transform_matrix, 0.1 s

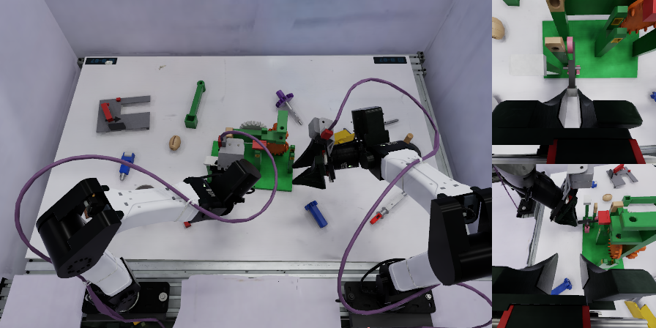R 261 -96 158, 1 96 -28, 99 -5 -14, 43. L 273 64 67, 73 -7 -68, -10 -99 -1, 18. Camera -155 3 955, 48 2 -88, 0 -100 -2
right matrix: 0.150 0.989 0.011 0.261 0.276 -0.053 0.960 -0.096 0.949 -0.141 -0.281 0.158; gripper: 0.043
left matrix: 0.674 -0.102 0.732 0.273 -0.076 -0.995 -0.068 0.064 0.735 -0.010 -0.678 0.067; gripper: 0.018

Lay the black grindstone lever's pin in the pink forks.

right matrix: 0.055 0.998 0.033 0.253 0.272 -0.046 0.961 -0.080 0.961 -0.044 -0.274 0.132; gripper: 0.042
left matrix: 0.675 -0.111 0.730 0.272 -0.083 -0.994 -0.073 0.062 0.733 -0.011 -0.680 0.068; gripper: 0.000
